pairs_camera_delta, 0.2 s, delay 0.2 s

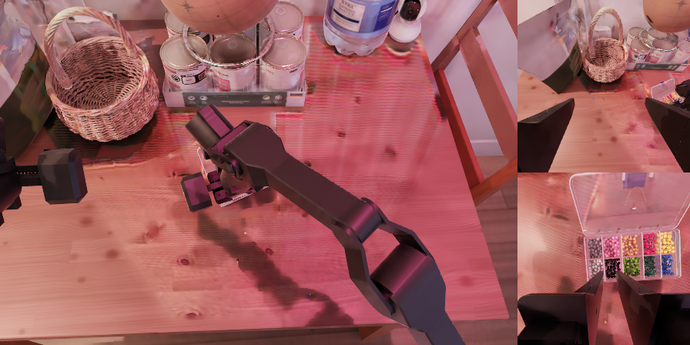R -50 30 831, -15 23 96, 93 -30 22, 16. L -303 -16 572, -5 -37 93, 100 -5 4, 86. Camera 788, 0 -47 -88

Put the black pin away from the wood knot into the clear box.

R: position x=+0 y=-10 z=-19 rotation rx=+0.1 ry=-0.3 rz=-0.3 grip=+9 | L: position x=+0 y=+0 z=+0 rotation rx=+0.1 ry=+0.0 rz=+0.1
